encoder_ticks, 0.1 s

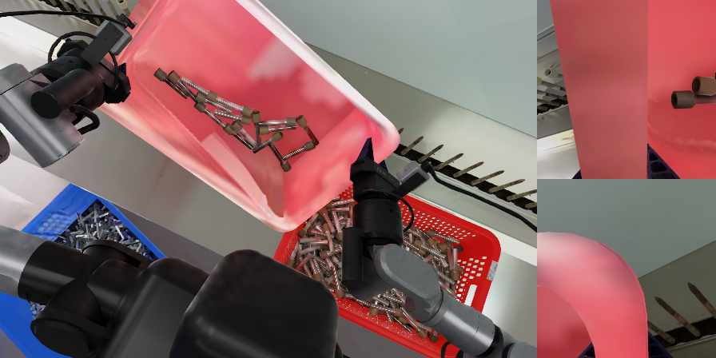R joints -46 -63 47 -144 -5 71 22, 459 -99 422, 91 26 -32, 2 -80 -60, 23. L joints 33 93 74 -133 82 86 72, 361 414 538, 67 21 -71, -17 -89 -42, 26. Camera 144 -3 1217, 19 9 -98, 43 -91 0
1524,1331,2582,414,1991,2851,2302,23,2418,3107,2893,534,2983,3029,2863,26

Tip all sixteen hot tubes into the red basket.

1584,1285,2559,413,2048,2800,2341,0,2408,3168,2894,528,2972,3007,2814,0
